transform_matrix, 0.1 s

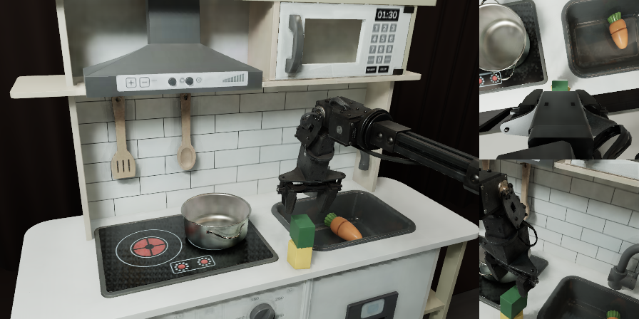R 262 12 168, 27 -4 -96, -20 -98 -2, 43. Camera -191 332 455, 84 -39 -38, -41 -91 3
matrix: 0.941 -0.202 0.270 0.262 -0.199 -0.979 -0.039 0.012 0.272 -0.017 -0.962 0.168; gripper: 0.043

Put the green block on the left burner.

matrix: 0.941 -0.197 0.276 0.262 -0.192 -0.980 -0.047 0.013 0.280 -0.009 -0.960 0.161; gripper: 0.044
